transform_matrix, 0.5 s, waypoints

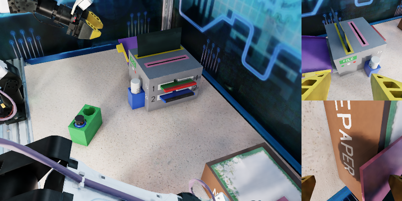R 437 -435 81, 63 -9 -77, 77 -7 64, 92. L 330 264 260, 84 -34 -43, -38 -93 0, 49. Camera 160 -514 658, 32 67 -67, 91 -41 3
right matrix: 0.109 0.766 0.634 0.437 0.994 -0.067 -0.090 -0.435 -0.026 0.640 -0.768 0.081; gripper: 0.092
left matrix: 0.399 -0.376 0.836 0.330 -0.158 -0.927 -0.341 0.264 0.903 0.004 -0.429 0.260; gripper: 0.049

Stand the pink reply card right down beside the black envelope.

right matrix: 0.101 0.801 0.591 0.424 0.995 -0.075 -0.067 -0.431 -0.010 0.595 -0.804 0.073
left gripper: 0.050
